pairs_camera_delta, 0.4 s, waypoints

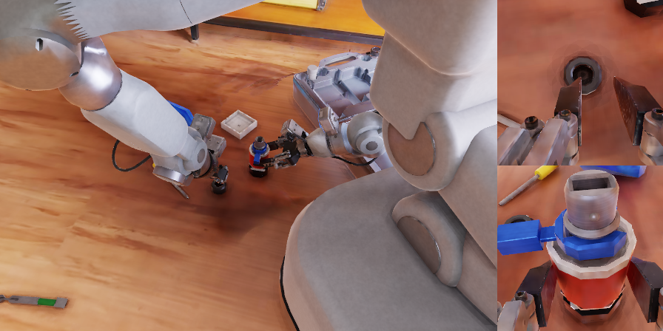R 28 -23 1098, -85 18 50, 23 -73 64, 52. L -74 31 1031, 18 21 96, 93 27 -24, 26. Camera 867, 0 -66 -75

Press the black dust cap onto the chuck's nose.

R: position x=-1 y=-3 z=-1 rotation rx=+0.0 ry=-0.1 rz=+0.3 grip=-41 | L: position x=-16 y=+11 z=+8 rotation rx=-0.5 ry=+1.2 rz=+2.4 grip=+1
